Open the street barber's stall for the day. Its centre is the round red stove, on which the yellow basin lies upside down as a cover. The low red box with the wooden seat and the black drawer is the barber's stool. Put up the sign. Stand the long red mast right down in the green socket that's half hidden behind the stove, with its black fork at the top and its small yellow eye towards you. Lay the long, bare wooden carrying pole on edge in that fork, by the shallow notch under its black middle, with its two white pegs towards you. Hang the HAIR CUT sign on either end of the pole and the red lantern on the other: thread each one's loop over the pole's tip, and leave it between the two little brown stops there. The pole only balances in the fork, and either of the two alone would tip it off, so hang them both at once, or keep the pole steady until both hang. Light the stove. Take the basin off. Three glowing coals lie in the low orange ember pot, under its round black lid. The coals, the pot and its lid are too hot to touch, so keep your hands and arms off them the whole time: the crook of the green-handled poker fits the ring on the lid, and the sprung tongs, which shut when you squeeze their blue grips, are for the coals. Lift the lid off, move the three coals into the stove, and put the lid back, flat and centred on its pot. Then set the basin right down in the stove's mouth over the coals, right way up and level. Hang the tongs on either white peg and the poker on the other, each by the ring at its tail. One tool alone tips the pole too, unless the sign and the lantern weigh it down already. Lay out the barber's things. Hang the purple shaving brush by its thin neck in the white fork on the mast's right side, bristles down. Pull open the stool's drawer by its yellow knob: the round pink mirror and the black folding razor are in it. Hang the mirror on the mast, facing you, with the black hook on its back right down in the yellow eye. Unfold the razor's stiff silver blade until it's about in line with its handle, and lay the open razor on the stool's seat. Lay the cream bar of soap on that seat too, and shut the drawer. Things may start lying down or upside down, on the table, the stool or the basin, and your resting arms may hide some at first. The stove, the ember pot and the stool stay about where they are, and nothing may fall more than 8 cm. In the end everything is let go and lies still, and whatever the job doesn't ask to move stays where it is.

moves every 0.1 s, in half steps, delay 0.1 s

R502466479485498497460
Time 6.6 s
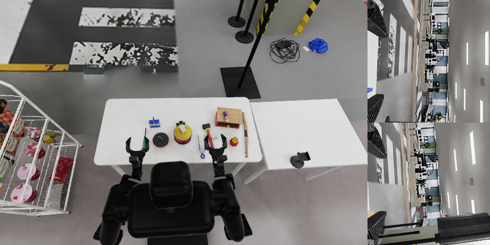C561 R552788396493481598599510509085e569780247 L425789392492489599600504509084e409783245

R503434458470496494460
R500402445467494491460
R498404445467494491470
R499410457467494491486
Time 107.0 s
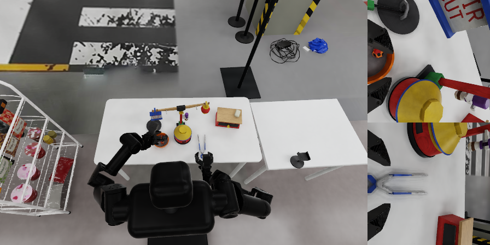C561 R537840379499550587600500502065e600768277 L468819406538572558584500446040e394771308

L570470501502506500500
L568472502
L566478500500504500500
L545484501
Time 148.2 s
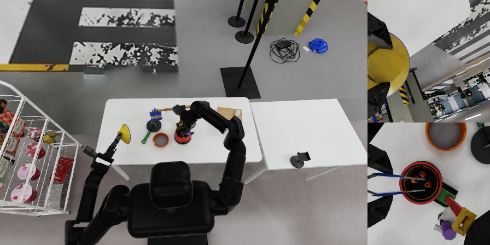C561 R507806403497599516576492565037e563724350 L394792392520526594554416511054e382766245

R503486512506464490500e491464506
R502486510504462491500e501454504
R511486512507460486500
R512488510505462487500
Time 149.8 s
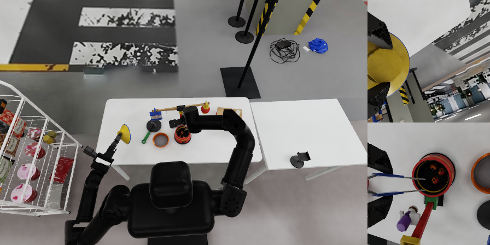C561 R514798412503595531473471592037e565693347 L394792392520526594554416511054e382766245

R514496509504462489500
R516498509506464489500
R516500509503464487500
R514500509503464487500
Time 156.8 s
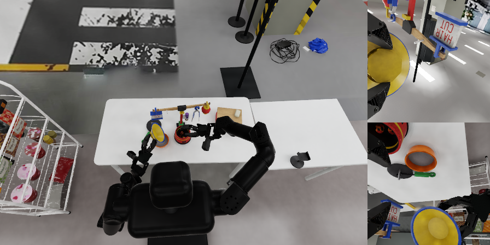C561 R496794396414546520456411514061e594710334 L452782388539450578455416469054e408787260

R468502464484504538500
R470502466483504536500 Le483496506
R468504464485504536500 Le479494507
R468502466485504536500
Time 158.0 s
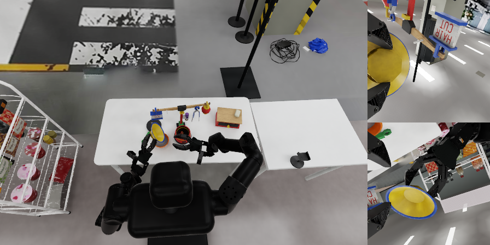C561 R481792380403492521515408537061e588735336 L452781388539450578454417469054e406786261

R489502486495502513500
R489502488495502513500
R489502486494500511500
R491502488494500511500
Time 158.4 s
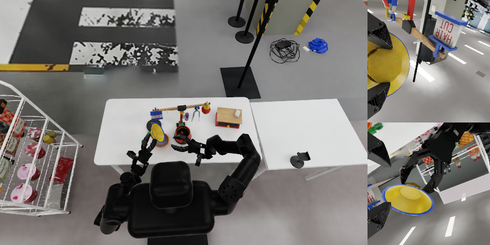C561 R479791378404484523524411540061e586738336 L452781388539450578455416469054e404786262

R494502493497500507500
R497504497
hold
hold
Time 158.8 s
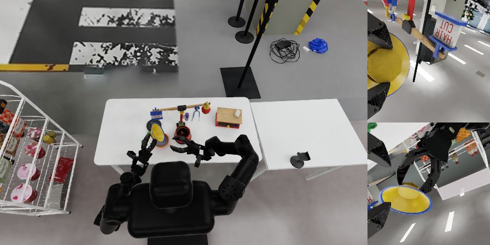C561 R478791377404481523527413541061e585741337 L452782388539450578455416469054e404786262

hold
R480494504500500500468
R465490508500500500468
R461486508500500500473
R469488509500500498487
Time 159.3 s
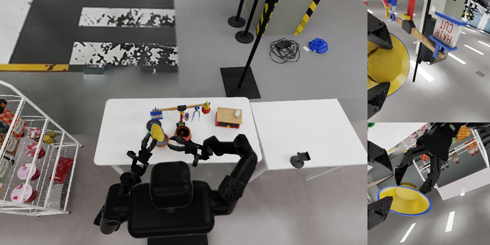C561 R474791378405481523527413541038e583741338 L452781388539450578455416469054e404785262

R477490505500498500495
R480492504
R483494506
R485496505
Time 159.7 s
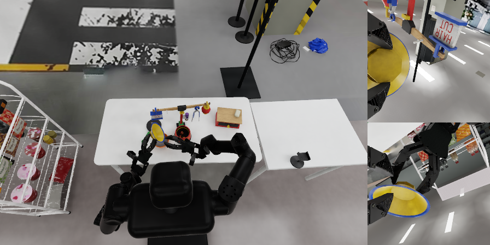C561 R469789379404481522527413542030e580741339 L452781388539450578455416469054e404785262

R486496503
R487496505
R484496503
R490498502
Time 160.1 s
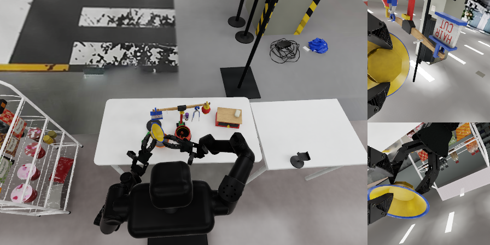C561 R466788380404481523527413542030e579741340 L452781388539450578455416469054e404785262

hold
hold
hold
hold
R500500500500500498470
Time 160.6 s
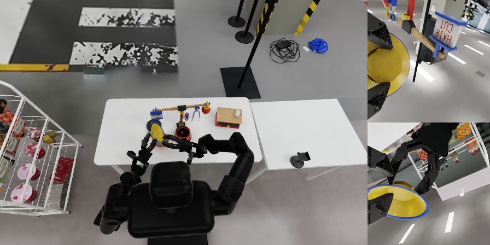C561 R465788380404481522527413542030e579741340 L452781388539450578455416469054e404785262

R500500500500500498470
R500498502502500500477
R502500502500500500494
hold
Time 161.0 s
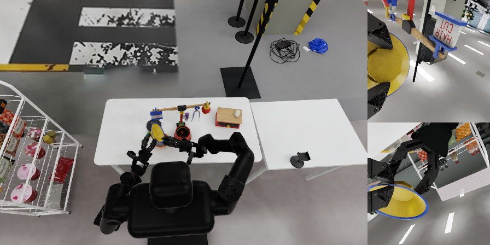C561 R465788380404482522526413542003e579741340 L452782388539450578455416469054e404785262

hold
hold
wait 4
L500500500500500500518
L500500500500500500518
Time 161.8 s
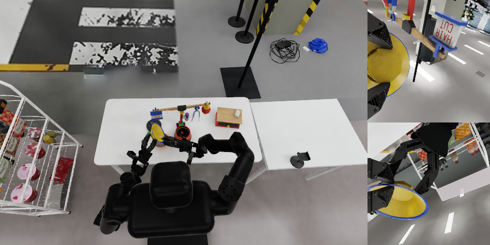C561 R465788380404482522526413542003e579741340 L452781388539450578455416469054e404785262

L500500500500500500516
L500502500500500500509
hold
hold
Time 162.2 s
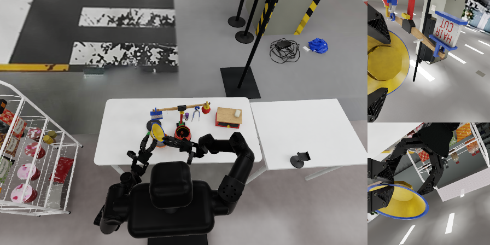C561 R466788380404482522526413542003e579741340 L452781388539450577454417469070e404785261

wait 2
L489516476
L478530454
L475538450
L474546463498502517500
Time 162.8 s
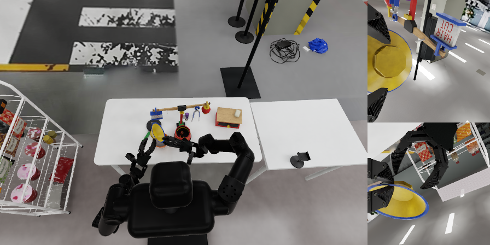C561 R466788380404482522526413542003e579740340 L449784383538449577454417468070e402784259

L471552471500504531500
R521514514503502485497 L470546494500504537500
R545530527504502471497 L480538510500504539500
R561534538505504466497 L483530518500504539500
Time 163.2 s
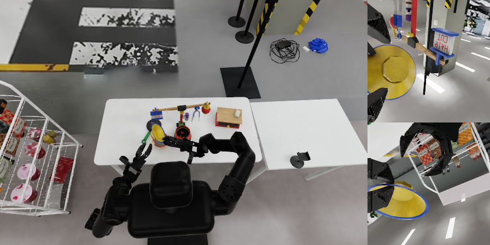C561 R468790382403489522520411541003e581738340 L445793379551459576472409469070e395780257

R561534534505504466497 L482528520500504539500
R560534532505504464497 L484528520503506540500
R561532534505504464497 L484526520503506540500
R559530534505504466497e533472481 L482526520500504539500
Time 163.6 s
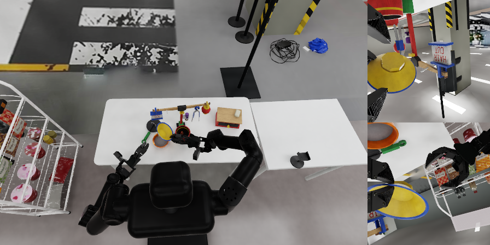C561 R480798388404513524497407537003e588730338 L442800382563475573497405470070e387777261

R559532534505504466497e531476481 L484526520500504539500
R559530534505504466497 L486524519502504538500
R559528534507504466497 L486524519503506540500
R561532534507504466497 L486524519502506538500
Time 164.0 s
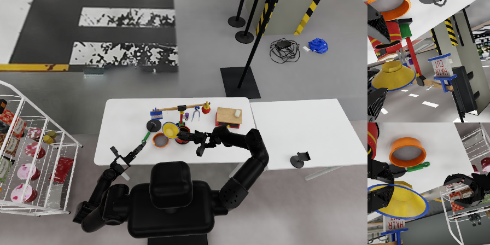C561 R491805395411536527474410534003e593724335 L439806386570494571523408469070e381772265

R560534532505502466497 L486524519502506538500
R561534534505502464497 L487528517502506538500
R563534536505504464497 L488526519502506538500
R561532536505504466497e505490495 L490526519502506538500
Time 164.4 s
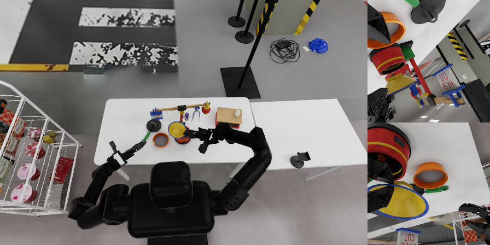C561 R503812402423556530453418532003e595719334 L436813390572514568547418467070e376768269

R558534532505504466497e503494497 L489524517502506538500
R534518523504504481497 L489524517500506539500
R510504508 L489526517500506539500
L490524519502506538500
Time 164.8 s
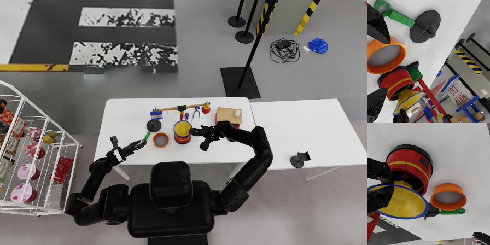C561 R512817407435568534439427531003e595718334 L432819393567534566567435465070e373765273

L489526517502506538500
L489524517502506538500
L490524519502506538500
L490526519500508539500
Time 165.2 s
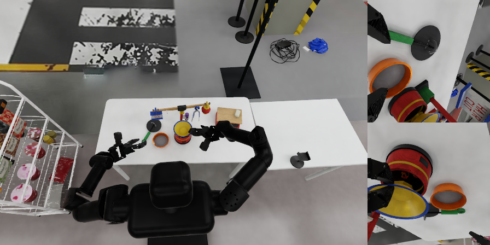C561 R512817407435568533439427531003e595718334 L429825397557551564582457461070e372763278

L490526519500508539500
L494512511501504522500
L498510509502504518500
L494518510501504524500
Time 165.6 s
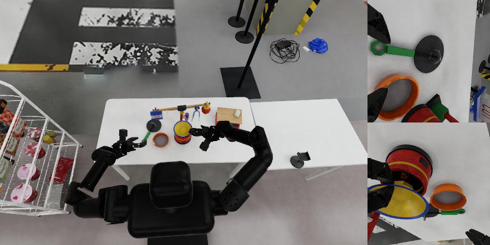C561 R512817407435568533439427531003e595718334 L426830400547563562588476458070e372762284

L496514511501504524500
L504506507501502512500
L503506505500502510500
L499510504501502512500
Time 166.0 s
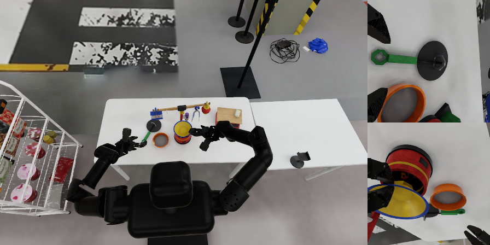C561 R512817407435568533439427531003e595718334 L425832401539569561589488457070e372762287

L499510506501502514500
L499512506501502516500
L502510508501504514500
L503506503500504508500
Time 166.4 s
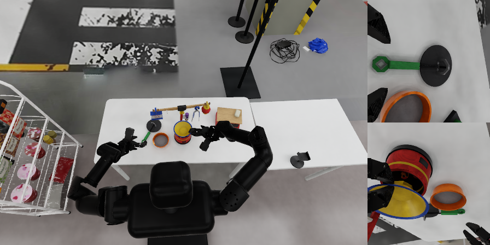C561 R512817407435568533439427531003e595718334 L423835403532572561589498455070e373762289

hold
hold
hold
hold
L510520516500500500465
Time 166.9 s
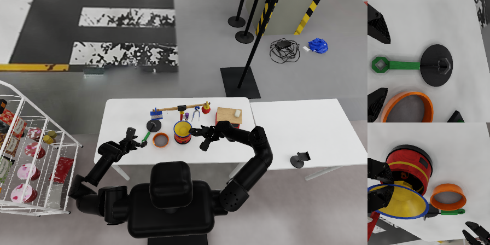C561 R512817407435568533439427531003e595718334 L424835403531573561589500454070e374763291

L517536529500500500465
L522538528500500498470
L515530523500498498484
L509520514500500498494
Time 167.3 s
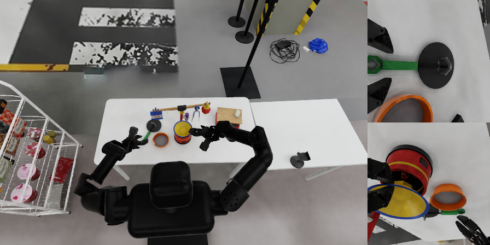C561 R512817407435568533439427531003e595718334 L426841408531573561589500454039e379766294

L507516513
L505514513
L509512512
L506512511
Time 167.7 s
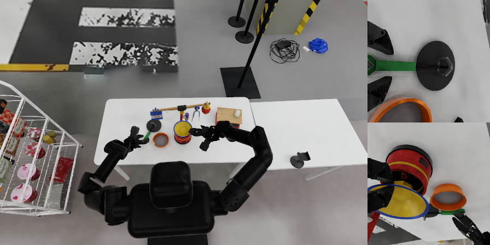C561 R512817407435568533439427531003e595718334 L428844410531573561589500454036e381768297

L506510509
L506510509
L506510509
L506508507
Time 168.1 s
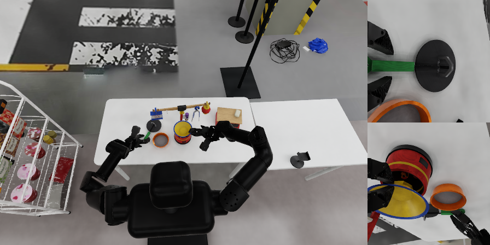C561 R512817407435568533439427531003e595718334 L429847412531573561589500454036e383768299

L505504503
hold
hold
hold
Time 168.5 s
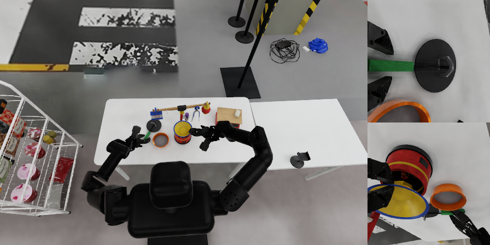C561 R512817407435568533439427531003e595718334 L429848413531573561589500454036e384769299

L500498500500500500464
L500500500500500500464
L500500500500500500472
L500500500500500500483
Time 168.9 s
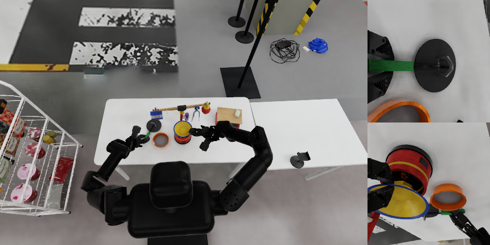C561 R512817407435568533439427531003e595718334 L429848413531573561589500454018e384769300

L500500500500500500483
L500500500500500500483
L500484502493500504490
L498468502485500507490
L500454508484500510490
L499450513486500509490
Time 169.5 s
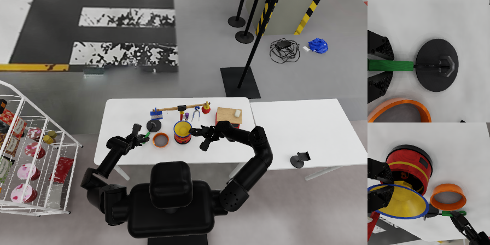C561 R512817407435568533439427531003e595718334 L429844412528580553589499454018e384766304

L501450512491500506490
L500452508
L501454504
L498456502
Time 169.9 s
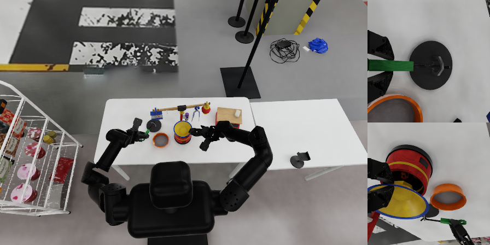C561 R512817407435568533439427531003e595718334 L430835413526583549589499454018e385763309

L493452506500500502490
L495452503
L502460481502514500490
L505470458502526500490
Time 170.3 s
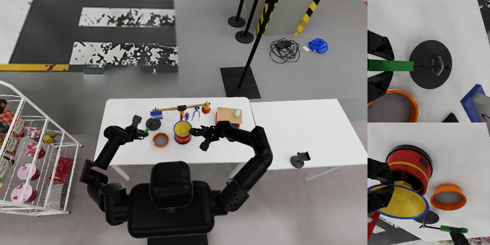C561 R512817407435568533439427531003e595718334 L430828412527583549588499452018e383761310

L506486441500532502490
L515494435500536502490
L513498438500534502490
L511500446500530500490
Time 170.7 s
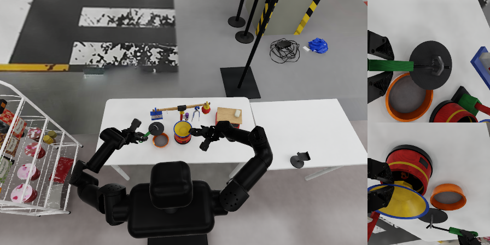C561 R512817407435568533439427531003e595718334 L432824401537583542575500434018e374755305

L508498459500524500490
L503500477500512502490
L504498483500510500490
L504498481500512500490
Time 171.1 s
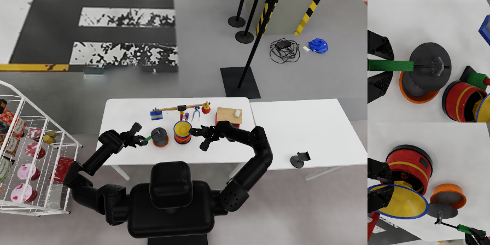C561 R512817407435568533439427531003e595718334 L434824394543583536565499424018e370751302

L500498480500510502490
L502498483500510500490
L503498485500510500490
L501498485500508500490
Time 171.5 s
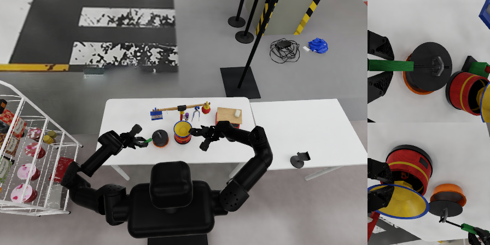C561 R512817407435568533439427531003e595718334 L434824390546583532559499419018e369749300

L501498485500508500490
L499498488500506500490
L499498494
L500498498
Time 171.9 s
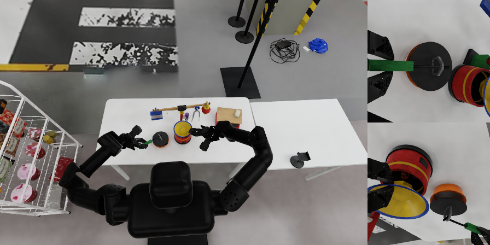C561 R512817407435568533439427531003e595718334 L435824388547583530555499417018e368748299

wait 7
L500510498500500502490
L502522498501502504490
L503528495
L505528495
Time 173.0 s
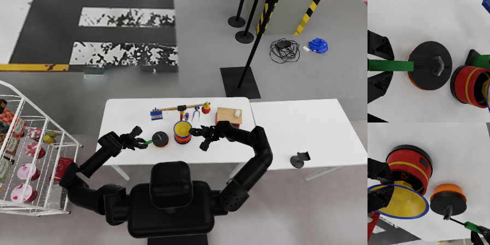C561 R512817407435568533439427531003e595718334 L434826388546583531554501416018e368748299

L502532498498500502490
L503536497497500505490
L491528488
L475516481497500503490
